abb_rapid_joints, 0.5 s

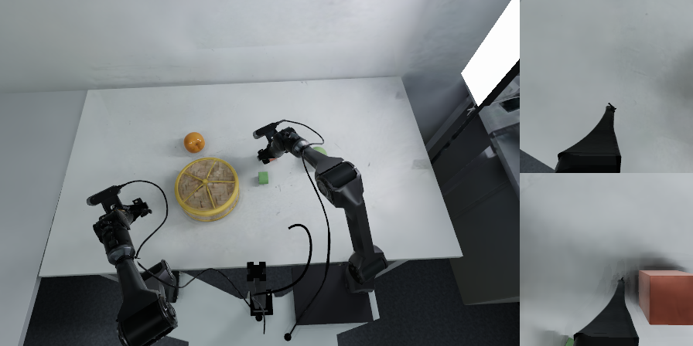R joints 28 128 -94 0 41 1, 455 -61 21, 30 15 -94, 46 -89 0, 66. L joints 31 50 -31 -5 43 5, 195 401 151, 47 24 -85, 45 -89 0, 75. Camera -163 -1 1053, 46 -1 -89, -5 -100 -1
T_ROB_R: MoveAbsJ [28.3,128.3,-94.4,-0.5,40.6,0.5], vmax, fine, tool0;
T_ROB_R: g_MoveTo 66.0;
T_ROB_L: MoveAbsJ [30.7,49.8,-31.2,-4.8,42.8,5.5], vmax, fine, tool0;
T_ROB_L: g_MoveTo 74.7;

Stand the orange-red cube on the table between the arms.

T_ROB_R: MoveAbsJ [28.3,128.3,-94.4,-0.5,40.1,0.5], vmax, fine, tool0;
T_ROB_R: g_MoveTo 0.0;
T_ROB_L: g_MoveTo 75.5;
